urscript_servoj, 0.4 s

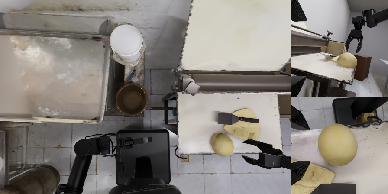R joints 79 -46 -64 -108 -1 -20 75, 114 -529 94, 5 27 -96, 99 -15 0, 65. L joints 23 21 -6 -111 -75 -70 1, 173 -50 110, 13 -99 -4, -17 2 -99, 103. Camera 302 7 931, 11 -2 -99, 0 -100 2
servoj([1.3816, -0.7958, -1.1097, -1.8770, -0.0106, -0.3569, 1.3004]) # right
rq_move(94) # right
servoj([0.4029, 0.3658, -0.0986, -1.9366, -1.3055, -1.2302, 0.0234]) # left
rq_move(0) # left

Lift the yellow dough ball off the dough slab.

rq_move(95) # right
servoj([0.3592, 0.3904, -0.1656, -1.9244, -1.3845, -1.1992, 0.1009]) # left
